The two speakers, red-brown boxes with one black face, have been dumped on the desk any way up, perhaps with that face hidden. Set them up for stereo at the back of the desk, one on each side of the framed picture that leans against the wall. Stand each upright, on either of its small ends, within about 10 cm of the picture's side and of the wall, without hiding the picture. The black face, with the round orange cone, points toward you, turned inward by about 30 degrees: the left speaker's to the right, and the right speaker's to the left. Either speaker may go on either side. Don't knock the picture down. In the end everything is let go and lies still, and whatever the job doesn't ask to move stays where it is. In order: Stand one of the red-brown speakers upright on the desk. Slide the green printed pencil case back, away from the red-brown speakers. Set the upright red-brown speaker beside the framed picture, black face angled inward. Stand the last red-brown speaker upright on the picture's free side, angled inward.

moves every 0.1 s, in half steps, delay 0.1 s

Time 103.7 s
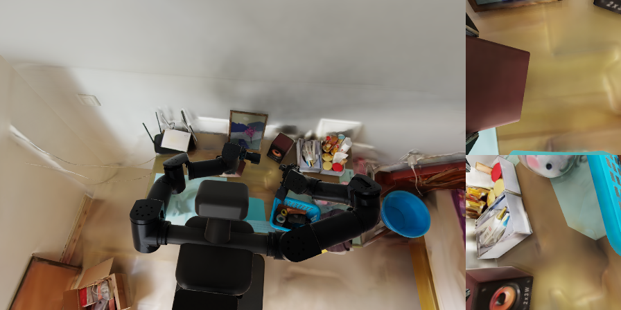C563 R587807386536581546415507553106e618714312 L510828405504600508478509403094e444756354

L471490511492498477490
L462486515491498471490
L454488516490498467490
L452490516490498467490
L452494518490496467490
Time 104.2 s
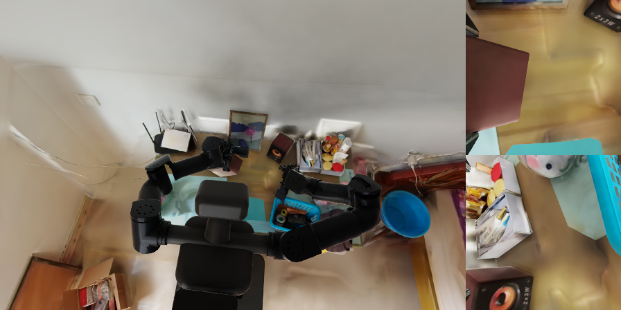C563 R587807386536581546415507553106e618714312 L503824407527596500479506402094e429759352

L452498518491496469490
L450502519491498469490
L449506521491498469490
L449510521489496469490
L449514521489496469490
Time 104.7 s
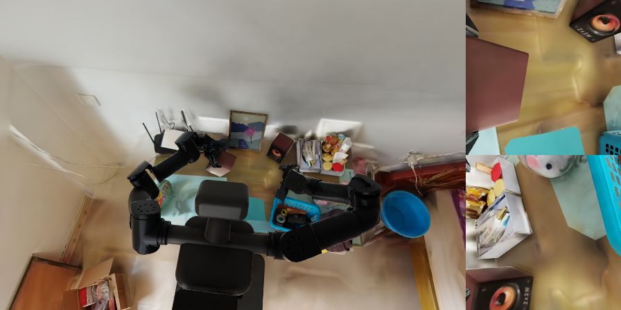C563 R587807386536581546415507553106e618714312 L493823410554583491479502402094e415761347

L448518519489496469490
L452520518491496473490
L466518514493496485490
L475516510494496489490
L483514509496498487490
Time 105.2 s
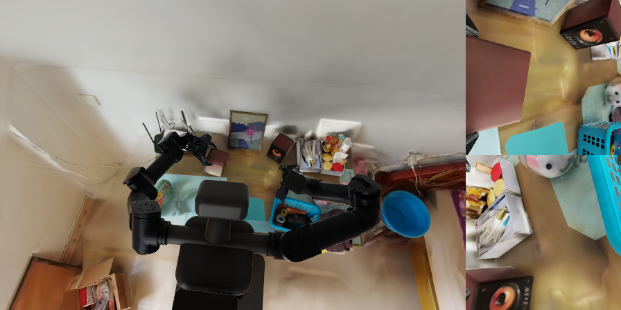C563 R587807386536581546415507553106e618714312 L483825414572568485481499402094e414762345

L483514507496498487490
L487514506496498489490
L491512506497498492490
L491512506497498492490
L491512506497498492490
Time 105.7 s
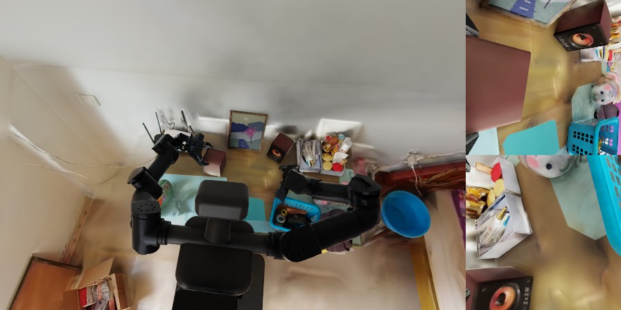C563 R587807386536581546415507553106e618714312 L479826415579558483481497402094e419761348

L491512506496498490490
L497508505
L501506504
L502506502
L502506502
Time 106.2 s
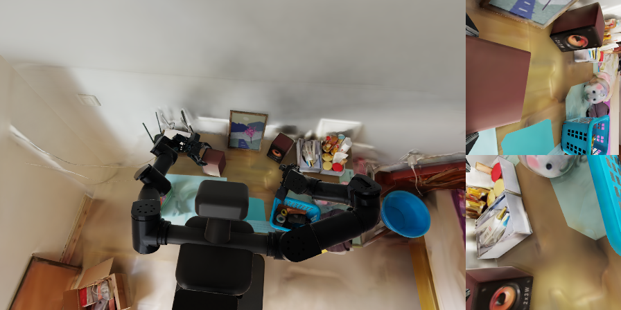C563 R587807386536581546415507553106e618714312 L477827415583553482481497402094e427759352

L502506502
L502506502
L502506502
L502506502
L502506502
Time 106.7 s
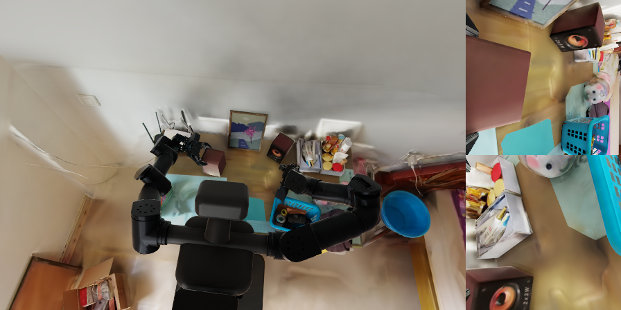C563 R587807386536581546415507553106e618714312 L477827415583553482481496402094e427759352

L502506502500500502514
L502506502500500502514
L502504502500498502512e498502498
L499502504502498502505e489504496
hold
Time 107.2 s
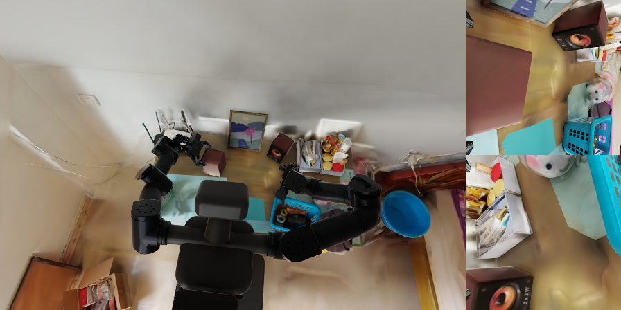C563 R587807386536581546415507553106e618714312 L478828416582554482481496402107e428759352

L497506496
hold
L502488500504502510500
L500482498505502519500
L501476492509506527500
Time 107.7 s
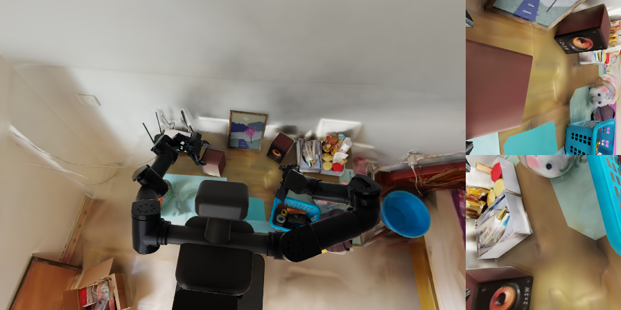C563 R587807386536581546415507553106e618714312 L477827417580558483482497402107e423760350

L504478487509508531500
L504482489510508535500
L505488491512508534500
L507492493511508529500
L505498493508506523500
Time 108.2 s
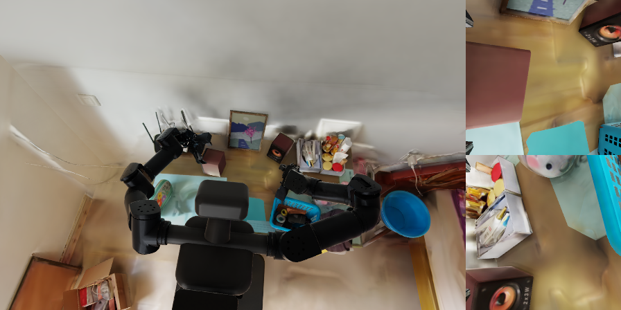C563 R587807386536581546415507553106e618714312 L477824416559580486478499402107e411758347

L505500495504504513500
L503498495
L501500496
L503500493
L501500494
L501502496
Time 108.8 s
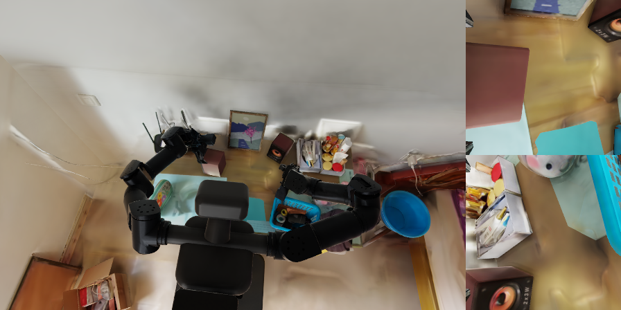C563 R587807386536581546415507553106e618714312 L477823415552585487476500403107e410757348

hold
hold
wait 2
L506510497
L513520496
L517528493
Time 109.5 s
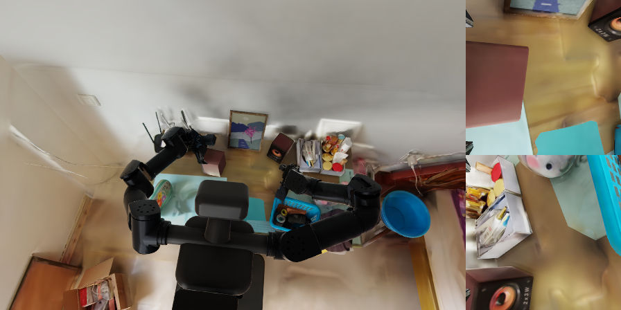C563 R587807386536581546415507553106e618714312 L478824415552585487476500403107e411757348

L515528493
L511524496
L511520496498498500500
L508514497
L506510497
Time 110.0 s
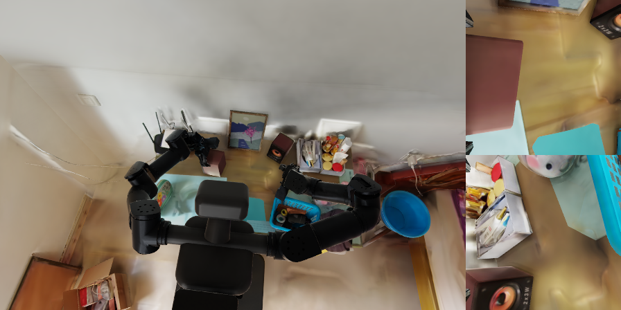C563 R587807386536581546415507553106e618714312 L481830414552585487477499403107e414759348

L502506498500500500465
L502504498500500500465
L500502500500500500472
L500502498500500500482
L500502498500500500482
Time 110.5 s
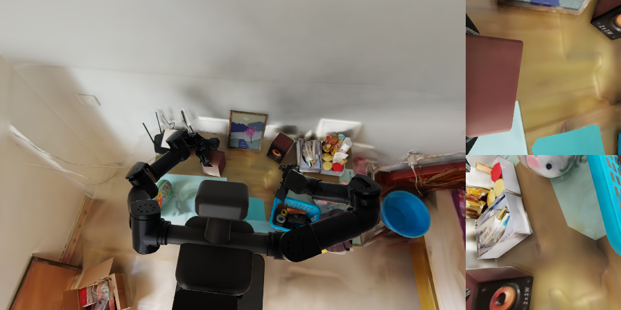C563 R587807386536581546415507553106e618714312 L482830414552585487477500403091e414759348

L500502498500500500482
L500470498
L500438498
L505444505
L508466511
L503488508
L503490506
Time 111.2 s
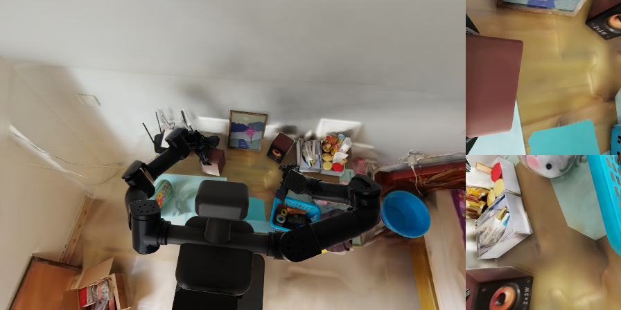C563 R587807386536581546415507553106e618714312 L481824413551585487477498403091e412758348

L503490506
L503490506
L503492506
L501494504
L500496502
hold
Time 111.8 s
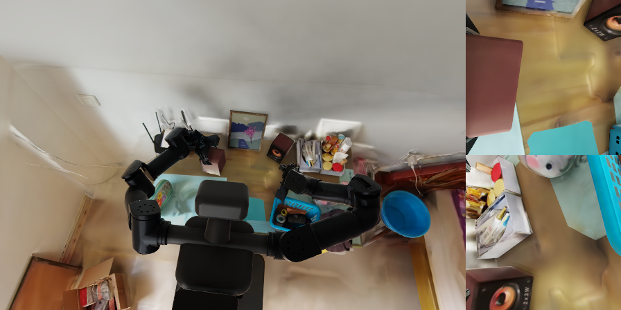C563 R587807386536581546415507553106e618714312 L482823413552585487477499403091e411758348

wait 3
L501500506500492500490
L500500510500484500490
L500502512500474500490
L498504514500466498490
L499504516500462498490
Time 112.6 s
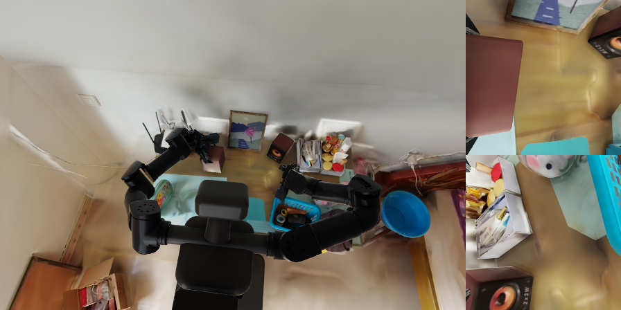C563 R587807386536581546415507553106e618714312 L481823417553585496492500400091e411759347

L499504516500462498490
L501502516500464498490
L502502514500464498490
L503502516500464498490
L505502515500464498490
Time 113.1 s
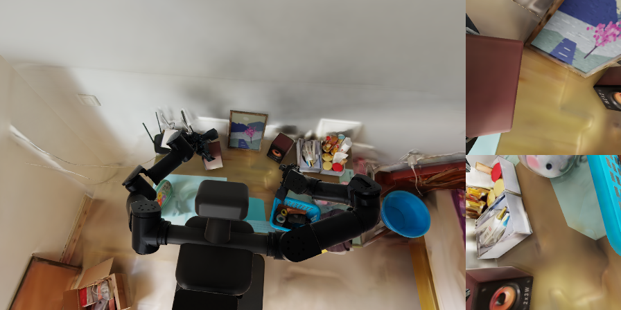C563 R587807386536581546415507553106e618714312 L480823422552584515527501404091e413763343

L503502516500462498490
L503500516500462498490
L503502516500464498490
L505502517502464498490
L503502518502462498490
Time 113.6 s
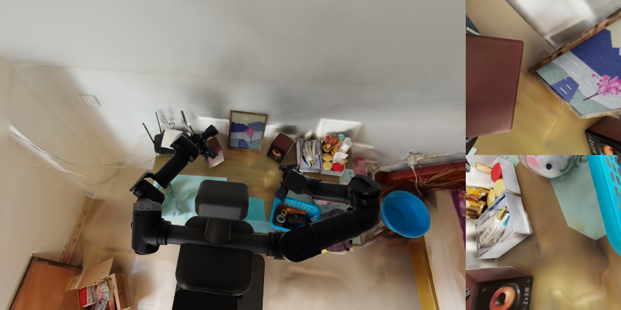C563 R587807386536581546415507553106e618714312 L479823428544584532558501418091e420769341

L503502516499462496490
L503502516499462496490
L501502518500462498490
L501504516500462498490
L503504516500462498490e552504495
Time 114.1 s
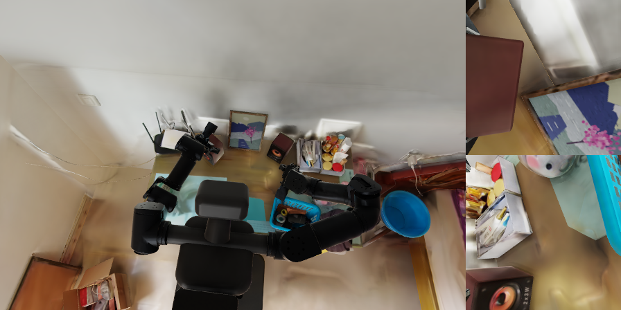C563 R587807386536581546415507553106e618714312 L478823433531583547582502443091e434773338

L502506514497462496490e550500496
L499504516500464498490
L501502520500462498490
L501502520500462498490
L496500523502462498490
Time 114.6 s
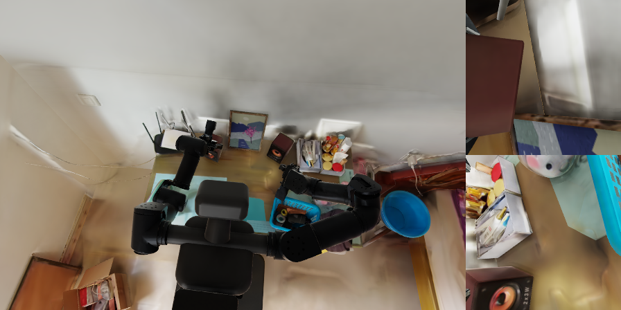C563 R587807386536581546415507553106e618714312 L478824437514583554597501474091e443773338

L495500521502464498490
L495504519500464500490
L497504521500462500490
L501502520500464500490
L499502518500464502490
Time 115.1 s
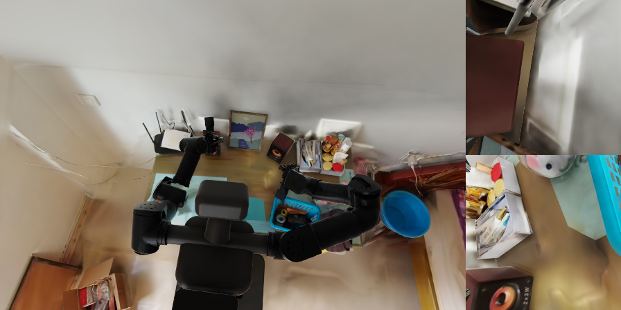C563 R587807386536581546415507553106e618714312 L477824443496582557600499509091e443770342

L501502518500464502490
L501502518500466502490
L501512518500470502490
L501516516502478502490
L498518511501484504490
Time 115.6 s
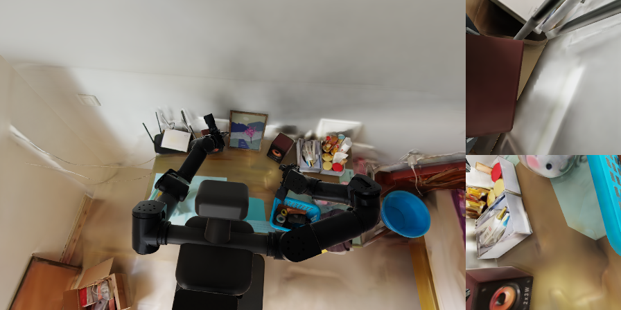C563 R587807386536581546415507553106e618714312 L476825447479582553592497540091e446764347

L497514509501486504490
L497506507501492504490
L497506505
L500512500
L500516500
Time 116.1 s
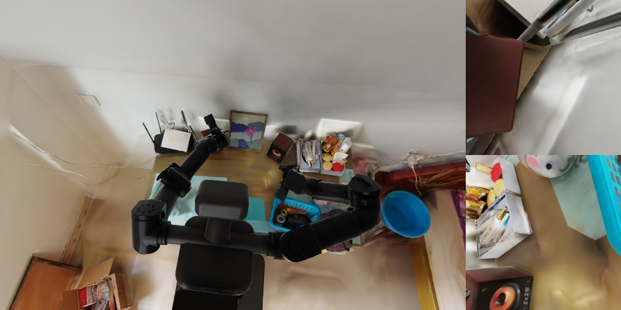C563 R587807386536581546415507553106e618714312 L476828449474582551588498548091e448759351

L500514500
L498506502
hold
hold
hold
